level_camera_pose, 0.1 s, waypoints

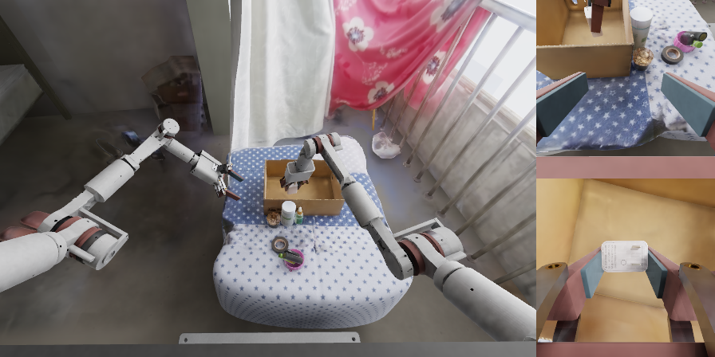R 89 766 631, -7 94 33, 98 0 20, 40. L -102 713 576, 71 70 -7, -8 -1 -100, 78. Base. Camera 848, 0 75 66, 100 0 0
R522692408493594533598500520040 L475678394571570493492499400078 B500500500

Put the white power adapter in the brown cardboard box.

R519700410492594533598500521034 L475678394570571494493500400078
